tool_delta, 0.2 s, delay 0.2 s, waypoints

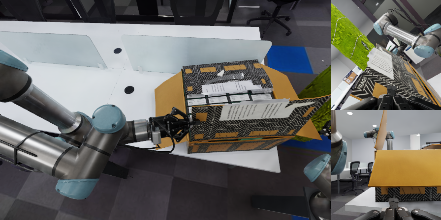R 710 796 271, -100 0 -3, -3 0 100, 0. L 61 502 227, 97 16 19, 3 70 -71, 0. Camera 879, -8 87 49, 100 10 0

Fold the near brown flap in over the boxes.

R500500500499500499501 L478486507490489500500
